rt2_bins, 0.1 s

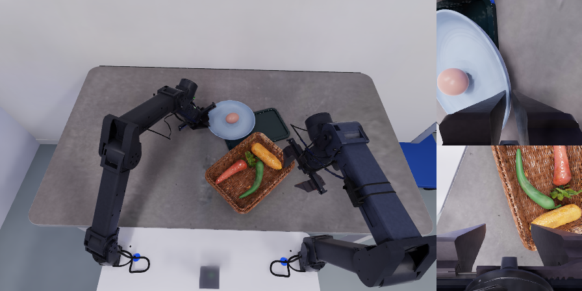R 212 -237 179, 7 23 -97, 88 44 16, 60. L 476 28 57, 17 -52 -84, -25 80 -54, 5. Camera -112 -18 858, 53 0 -85, 3 -100 1

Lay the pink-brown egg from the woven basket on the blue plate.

0 128 128 128 128 128 128 82 125 126 123 128 128 128 255
